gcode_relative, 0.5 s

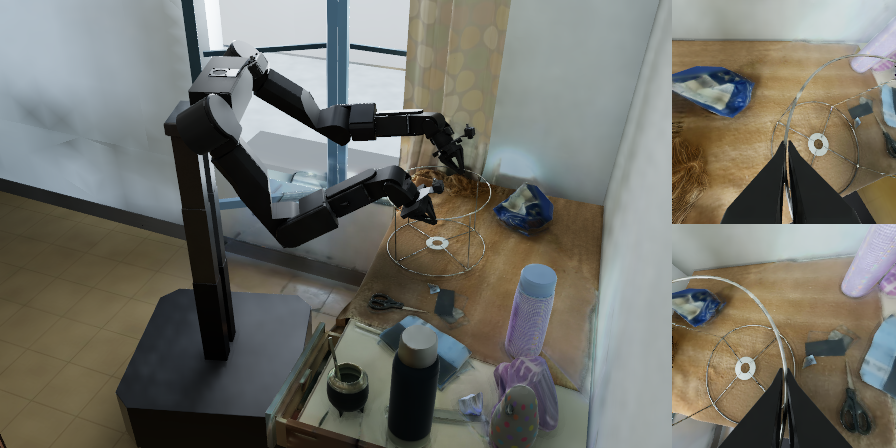R 702 -141 213, 68 0 -73, -18 -97 -17, 4. L 799 137 220, 54 -43 -72, -47 -87 17, 4. Base. Camera 563 -1631 1210, -7 82 -56, 100 9 0

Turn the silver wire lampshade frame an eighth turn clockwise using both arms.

T1 G91 G1 X-9.4 Y2.0 Z-7.2 A0.8 B-0.3 C-3.2 S0.0
T2 G91 G1 X7.2 Y-4.3 Z-12.1 A-0.2 B0.8 C-2.3 S0.0
